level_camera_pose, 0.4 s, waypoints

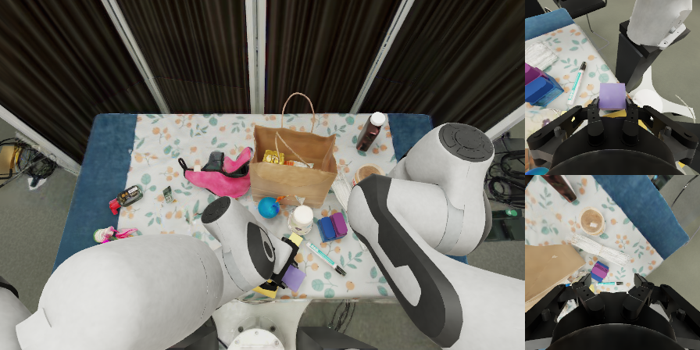R 264 676 193, 0 100 -1, 72 -1 -70, 85. L 55 823 65, 47 83 -30, -53 -1 -85, 45. Camera 883, -1 92 39, 100 1 0
R566669298500600499572499430085 L514706266547583470447499415045

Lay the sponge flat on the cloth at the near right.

R533680286490598481588500453085 L482679282554582482469499405026
